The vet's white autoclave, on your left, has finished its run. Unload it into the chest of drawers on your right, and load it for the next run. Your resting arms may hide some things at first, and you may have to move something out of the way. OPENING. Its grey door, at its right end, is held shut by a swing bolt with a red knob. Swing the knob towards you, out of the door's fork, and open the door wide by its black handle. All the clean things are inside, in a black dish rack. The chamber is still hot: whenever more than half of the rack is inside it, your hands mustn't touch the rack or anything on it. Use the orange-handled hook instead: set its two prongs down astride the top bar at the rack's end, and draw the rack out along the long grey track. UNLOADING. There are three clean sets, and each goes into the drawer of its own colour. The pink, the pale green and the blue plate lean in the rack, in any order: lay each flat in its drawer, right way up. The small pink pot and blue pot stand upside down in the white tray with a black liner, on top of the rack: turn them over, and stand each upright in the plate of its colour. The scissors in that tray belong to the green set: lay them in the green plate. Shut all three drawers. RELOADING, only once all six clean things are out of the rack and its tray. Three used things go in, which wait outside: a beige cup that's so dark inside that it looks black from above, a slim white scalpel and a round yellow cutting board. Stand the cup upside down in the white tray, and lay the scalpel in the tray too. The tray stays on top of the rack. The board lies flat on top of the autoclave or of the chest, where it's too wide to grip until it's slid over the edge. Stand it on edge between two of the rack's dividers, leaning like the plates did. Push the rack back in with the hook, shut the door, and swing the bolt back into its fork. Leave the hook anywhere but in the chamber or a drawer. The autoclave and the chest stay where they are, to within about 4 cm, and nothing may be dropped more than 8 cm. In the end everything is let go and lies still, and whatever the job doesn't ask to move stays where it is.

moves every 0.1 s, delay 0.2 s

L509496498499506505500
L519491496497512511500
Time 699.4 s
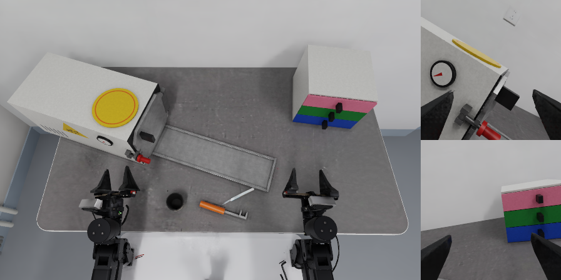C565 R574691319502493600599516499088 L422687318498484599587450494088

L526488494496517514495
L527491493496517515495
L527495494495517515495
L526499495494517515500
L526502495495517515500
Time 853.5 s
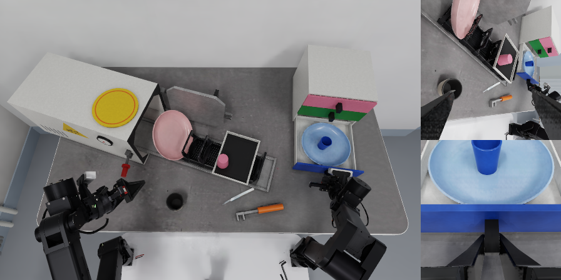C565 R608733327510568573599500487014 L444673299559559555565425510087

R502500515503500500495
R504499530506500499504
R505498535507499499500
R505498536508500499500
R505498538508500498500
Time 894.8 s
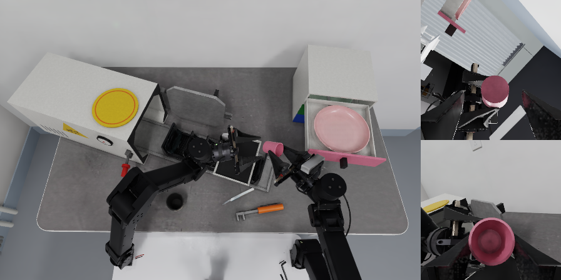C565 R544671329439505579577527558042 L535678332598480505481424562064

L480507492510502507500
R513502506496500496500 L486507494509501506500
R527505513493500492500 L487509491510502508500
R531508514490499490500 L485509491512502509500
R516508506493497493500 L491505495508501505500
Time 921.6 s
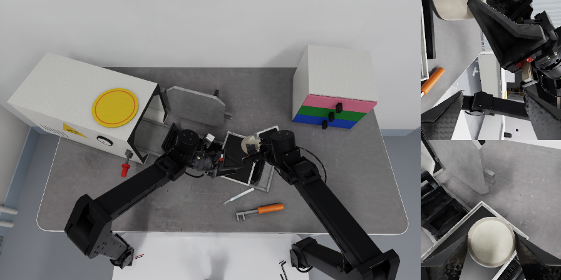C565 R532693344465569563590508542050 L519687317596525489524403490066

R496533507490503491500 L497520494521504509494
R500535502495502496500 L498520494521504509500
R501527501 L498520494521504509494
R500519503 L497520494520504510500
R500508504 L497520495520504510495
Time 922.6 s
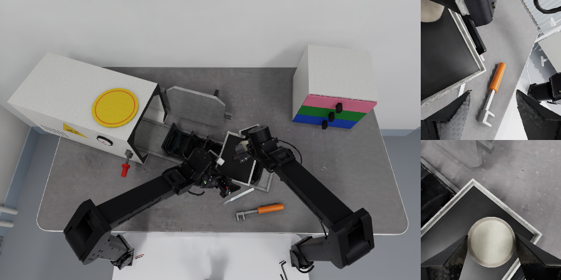C565 R529710347477582553592500539050 L517709310581558503546439435049

R501504499 L499517497521504508495
R501504499 L498517497521504508500
R501504498 L499515498519503508495
R501504498 L500511499517503506500
R501504498 L500509499514502505500
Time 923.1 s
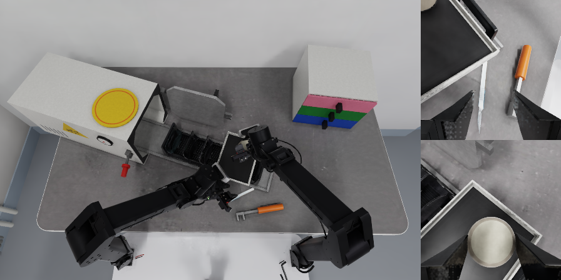C565 R528710348478581553592500539050 L516719307572568517548470417041

R501504498 L500505500508501503500
R501504498 L500503501506501502495
R501504498 L500504500507501502495
R501503498 L500506498507502503500
R501504498 L500505499507502503500
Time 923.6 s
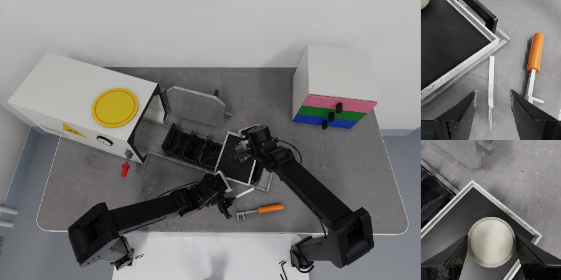C565 R528710348478581554592500539050 L516724306567569526547488412035

R501504498 L500505500507501502500
R501503498 L500504499506501502500
R501504498 L501501500504501501500
R501504498 L501498501
R501504498 L501498501
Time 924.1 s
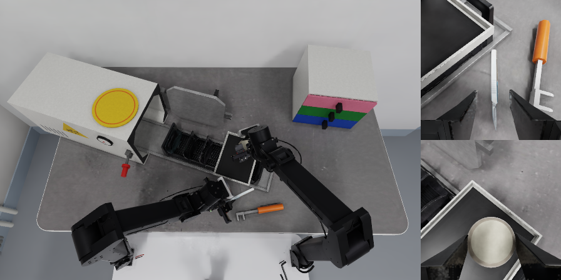C565 R528710348478581554592500539050 L516727305564570531545499411034

R501504498 L501498500
R501503498 L501498500
R501504497 L500498500
R501504497 L500498500
R501504498
R501503497
R501503497
R502503498
R501504498
R501503497
R501503498499501499523 L507513502
R501503498499501499523 L514525504500499499500
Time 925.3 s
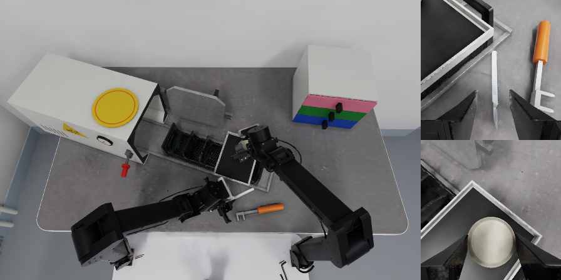C565 R528710348478581554592500539050 L516727306564569532545500410034

R501499500500500500514 L512529503
R498492504503500501500 L508522503
R498492504503500501500 L504512503
R498494503 L501504501
R500487500
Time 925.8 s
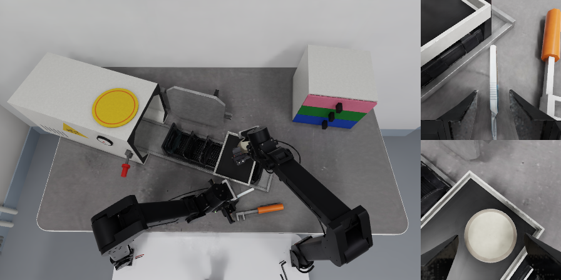C565 R529712347479583551593500538072 L520737307564569532545500411034

R501480497
R502479495
R502490495
R502494496
R502492496
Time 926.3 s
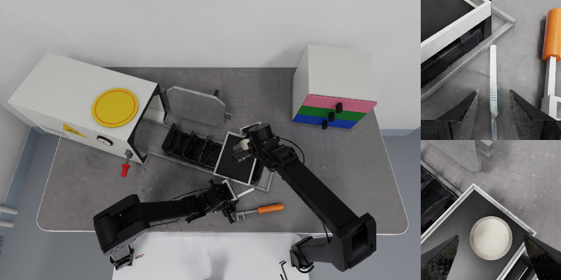C565 R529705347478582553592500538072 L520737307565569533545500411034

R502490497
R502492497
R501494497
R501494497
R501493497
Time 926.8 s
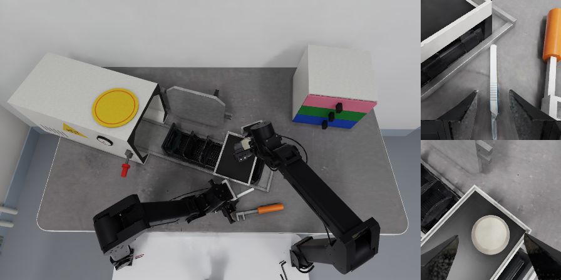C565 R529701346478582553592500538072 L520737307565569533545500411034

R501494497
R501498498
hold
hold
hold
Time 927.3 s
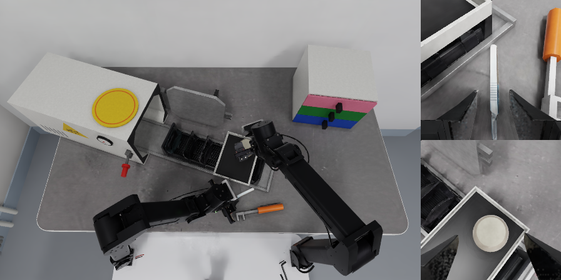C565 R529698345478582553592500538072 L520737307565569533545500411034

L500504500
L500507500
L500505500
L501504501
L501505501
L500504500
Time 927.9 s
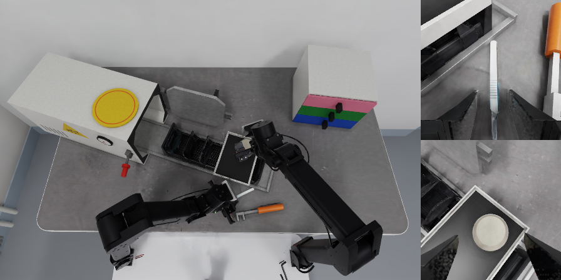C565 R530698345479582552593500538072 L520739307565569533545500411034

L500504500
L500506501
L500505500
L498505499
L497505498
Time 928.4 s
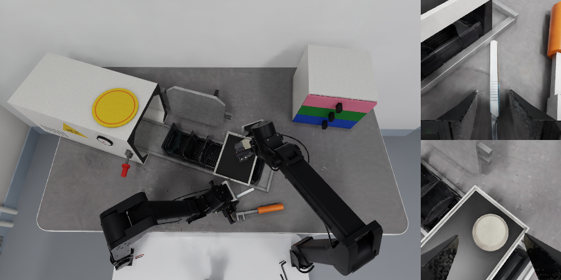C565 R530698345479582552593500538072 L521741307566568533545500411034

L497505498
L500500500500500500500
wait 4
L500499500
L500499500500500500466
L500499500500500500466
L500500499500500500481
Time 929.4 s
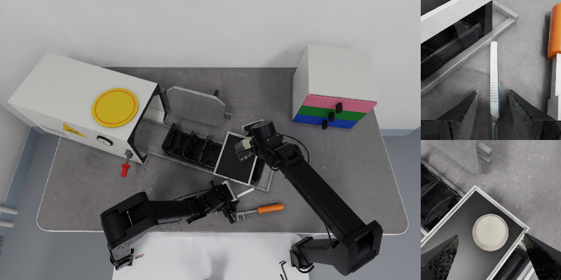C565 R530698345479582552593500538072 L521741307566567534545500411027

L500500500500500500491
L500499500500500500491
L500499499500500500491
L500487500
L500475500
L502466501
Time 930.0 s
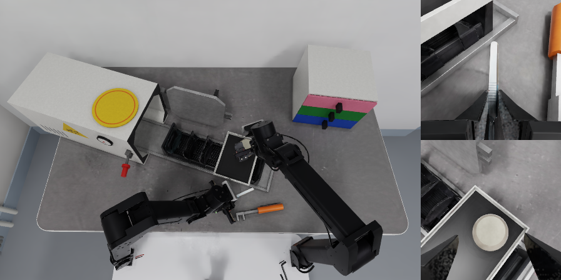C565 R530698345479582552593500538072 L520740307565568534545500411010

L502466501
L500481500
L500493500
hold
L502498500
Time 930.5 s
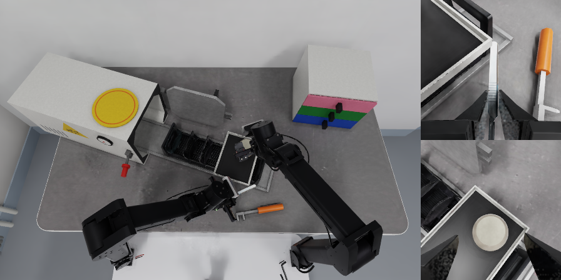C565 R530698345479582552593500538072 L521729307566568534545500411010

L502497501
L502497501
L502497501
L502497501
L501498501
L501498501
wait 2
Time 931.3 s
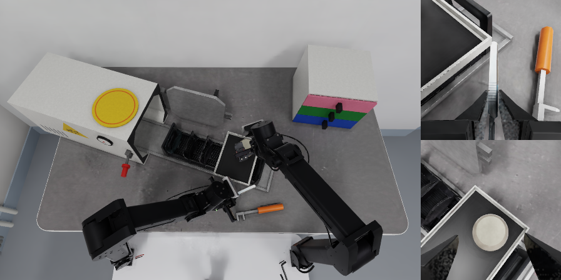C565 R530698345479582552593500538072 L521729307565568534545500411010

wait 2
R504506490501492501500
R509511481501484502500
R509513476502479504500
R508512477503477504500
R507512477503476504494
R507512476503476504494
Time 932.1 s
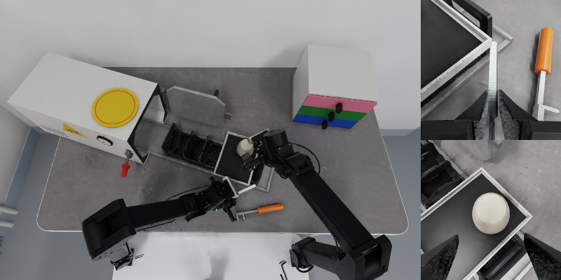C565 R534703337468581548585502553072 L521728307566568534546500411010

R507513475503476504494
R507513475503476504500
R507513474503476504500
R507513472503476504500
R507513472503476505494
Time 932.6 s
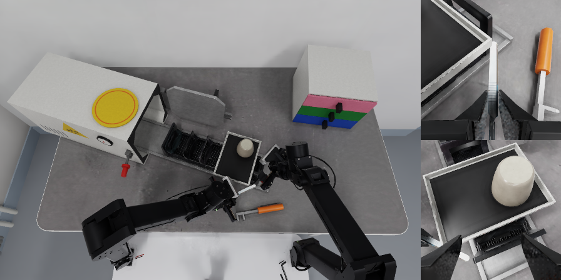C565 R540710326449578536562505578065 L521728307566567534546500411010

R508513471503476505494
R506511474502479504495 L498488491
R504509477502482504500 L496476483
R504508479502483505500 L495470477
R501505485501488504500 L495485485
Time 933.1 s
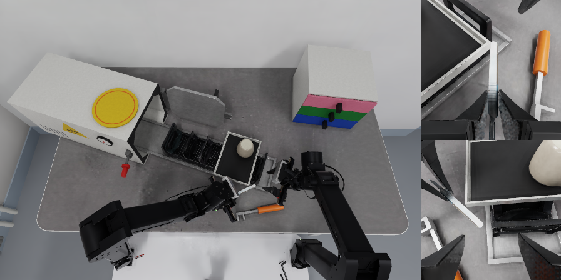C565 R545716315436574520534504594058 L521725306566567534545500411010

R501504485501488504500 L494484497499498501491
R503506482501487504500 L493476505500496500491
R504507480500486505500 L495467507501495499491
R505509476501482505494 L490480517502489496491
R507511472502479506494 L483495525502484493491
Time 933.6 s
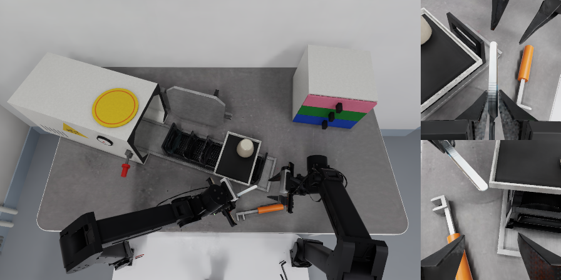C565 R548720309431572508515503599058 L519711303567565536547500412010

R508512470502478506494 L481500531503482491491
R509512469502478506500 L484496532505482489491
R505506479501485504500 L486494533505481488491
R500500489500493503500 L485495533505481488491
R497497495499498503500 L488496536503480492491
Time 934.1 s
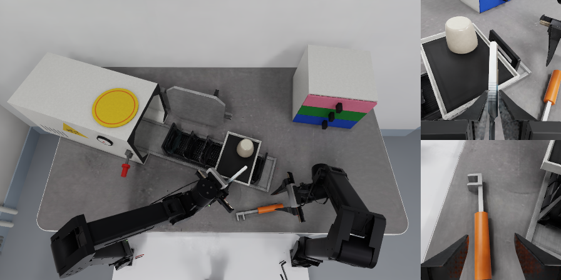C565 R553727298428569489485500599050 L512707315563554556568498426010

R497497495498500502500 L491497538500480496491
R497497495498500502500 L494498526499487498491
R497497495498500502500 L500501523494490505491
R497498497 L506503526489490511491
R498498498 L507509527486490515491
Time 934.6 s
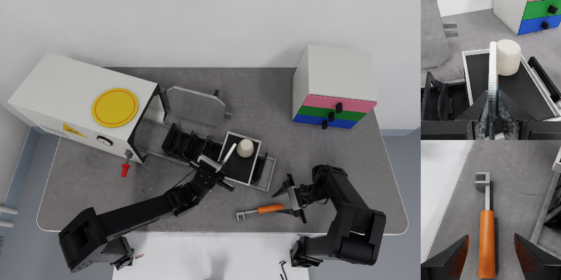C565 R553727297428568487481500598049 L508705331550547573584493447010

R499499499 L504517523485491517491
L500517511489494512491
L496521502494497507491
L496522499497498503491
L498522500
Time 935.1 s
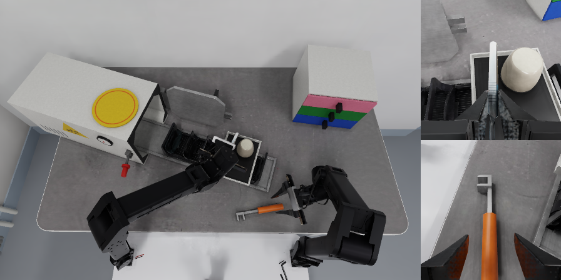C565 R553726296427567486481500598049 L512707341532565569591499458010

L499518501
L499513501
L499511501
L499511501
L499512500
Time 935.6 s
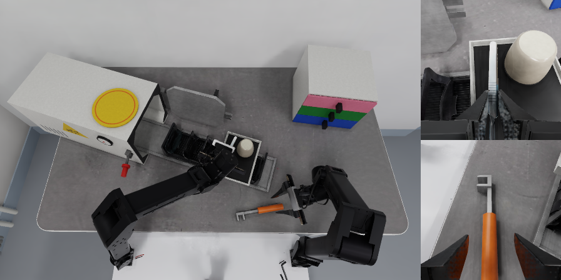C565 R553726296427567486481500598049 L512714341531567568591500459010

L499513500
L499511500
L499508500
L499505500
L498504500
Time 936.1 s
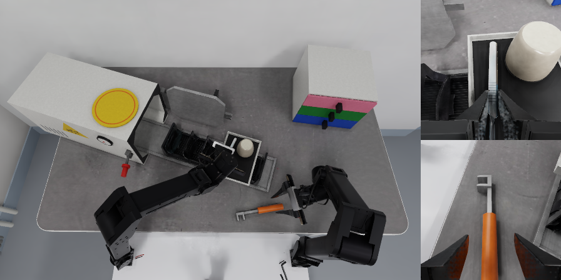C565 R553726296427567486481500598049 L512717342531567568591500459010

L498504499
L498505499
L499504499
L499502500
hold
hold
